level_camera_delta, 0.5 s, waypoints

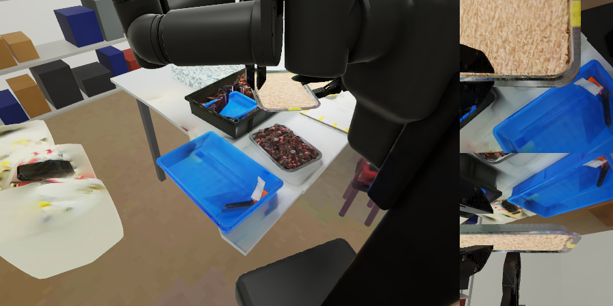R 239 390 744, -96 27 -10, -27 -96 -3, 43. L 81 374 726, 6 100 0, -99 6 -11, 12. Camera 657, 0 67 74, 100 0 0

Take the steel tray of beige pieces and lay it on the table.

R492502501500499501457 L500500500500500500488
